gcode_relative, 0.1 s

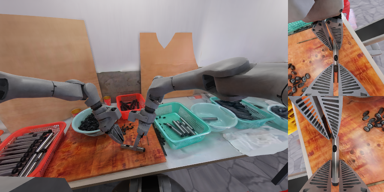R 223 82 38, -19 32 -93, 94 -20 -26, 21. L 238 164 69, -10 -44 -89, -98 21 1, 11. Base. Camera -242 24 606, 89 1 -46, 1 -100 -1

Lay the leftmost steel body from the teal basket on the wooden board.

T1 G91 G1 X0.0 Y0.0 Z0.0 A0.0 B0.0 C0.0 S8.7
T2 G91 G1 X-1.1 Y-7.9 Z-0.9 A0.0 B0.0 C0.0 S4.0
